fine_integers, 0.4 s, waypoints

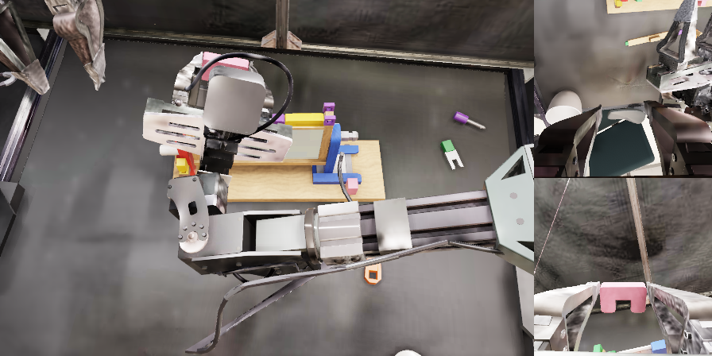R 166 45 273, 99 7 -8, 5 -97 -23, 52. L 71 167 361, -30 -21 -93, 8 -98 19, 45. Camera -168 -42 699, 42 5 -90, 11 -99 -1
16625,4531,27304,-21620,1782,-19807,5239,7063,16689,36064,28991,758,-4573,4499

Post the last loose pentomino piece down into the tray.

15904,5137,22808,-21524,-78,-21233,1136,7057,16681,36093,28990,753,-4575,4598
